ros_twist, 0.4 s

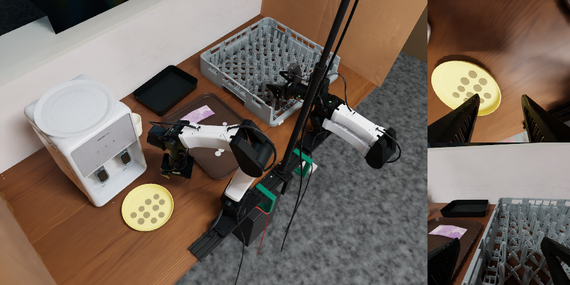R 242 -233 188, 99 11 -8, 11 -99 -2, 93. L 216 327 112, 7 7 -100, -77 -63 -10, 49. Camera -302 672 1134, 42 -42 -80, -70 -71 1

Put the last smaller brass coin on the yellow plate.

finished: true
